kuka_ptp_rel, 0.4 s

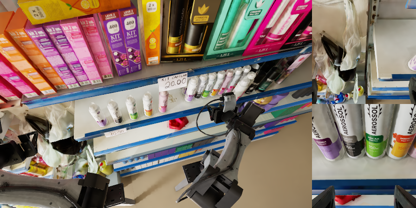R joints -53 45 30 -28 -47 -31, 233 -356 76, 89 5 -46, 2 -100 -6, 63. L joints 70 65 88 -86 51 56, 190 388 253, 83 0 -56, 1 -100 1, 98. Camera -81 18 707, 53 -14 -84, -25 -97 0

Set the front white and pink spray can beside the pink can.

R: PTP_REL {A1 -10.68, A2 14.15, A3 6.85, A4 -5.43, A5 -8.50, A6 -15.39}
R: GRIP(63.5)
